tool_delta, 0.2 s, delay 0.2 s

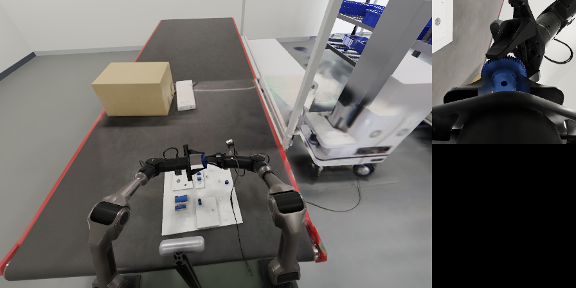R -49 676 550, -97 18 17, -23 -91 -35, 32. L -74 682 552, 91 24 32, 14 56 -82, 60. Camera 925, -1 72 69, 100 2 0

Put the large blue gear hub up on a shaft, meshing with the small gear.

R501502499499500500468 L499501500500500500525
